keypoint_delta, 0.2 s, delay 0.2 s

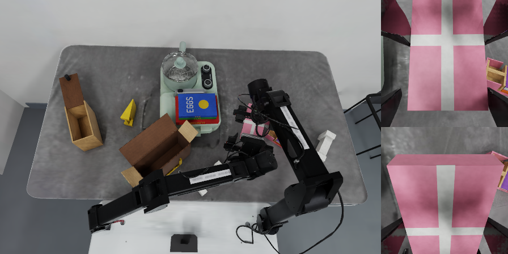R 270 769 344, 14 97 20, 96 -8 -28, 75. L 253 798 292, 26 52 81, 96 -6 -27, 86. Camera 941, 4 92 39, 100 -4 0

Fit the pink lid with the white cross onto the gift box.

R511500500539497488460503511 L467467465506500497498502501
